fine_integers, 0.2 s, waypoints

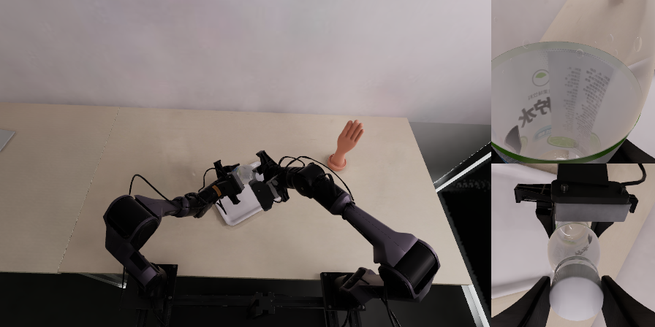R 282 -12 249, 44 48 -76, 56 52 65, 39. L 354 55 126, 75 -55 -36, -64 -46 -62, 59. Camera -113 28 951, 53 1 -85, 6 -100 3
28152,-1230,24853,10725,25340,9559,3915,35392,5489,12621,-19829,16003,-17474,5906

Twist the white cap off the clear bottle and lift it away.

27452,-2782,26771,10132,25395,9324,2808,35464,5439,12755,-19754,15940,-17595,5294
